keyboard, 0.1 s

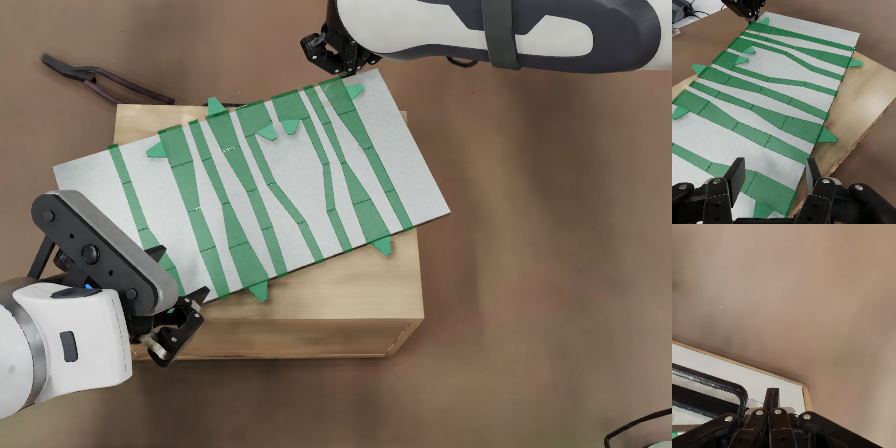R 83 718 495, -2 100 -3, 93 2 37, 0. L -92 650 207, 44 74 50, 75 0 -67, 57. Camera 917, 9 92 38, 100 -10 0

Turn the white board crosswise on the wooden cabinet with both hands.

R> d4 s3 x1 L> x1
